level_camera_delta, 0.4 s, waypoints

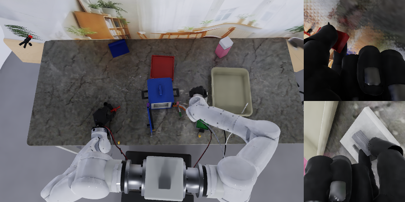R 270 1253 466, 17 99 -3, -19 1 -98, 8, tips -2 -135 206, 3 -143 192, -25 -123 111, 3 -113 108, 6 -116 93. L -228 1253 396, 78 31 54, -57 0 82, 7, tips 26 146 191, 31 156 179, -4 137 98, 19 125 96, 23 129 78. Camera 1277, 0 94 34, 100 0 0

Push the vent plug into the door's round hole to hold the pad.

R501502498499500500492t500500500i500500500 L483506493498497503493i500500500m500500500l500500500
